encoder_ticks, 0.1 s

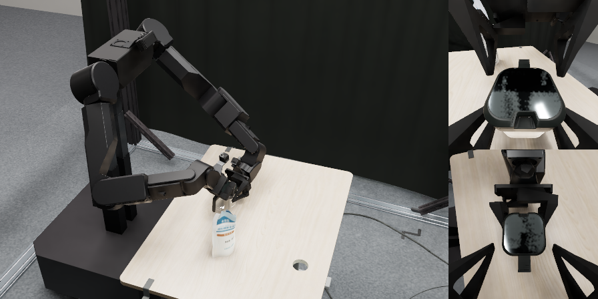R joints -29 35 30 -88 -52 49 67, 425 -163 91, 17 54 -82, 95 -30 0, 99. L joints 51 1 -61 33 -2 -66 35, 434 -134 47, -26 -93 -26, -96 27 0, 73. Camera 910 -1466 1214, -28 78 -56, 94 34 0
1722,2449,2392,1051,1453,2607,2814,99,2624,2062,1351,2429,2027,1300,2444,73

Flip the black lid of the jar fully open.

1721,2436,2396,1049,1463,2599,2815,99,2624,2075,1346,2425,2023,1300,2438,33
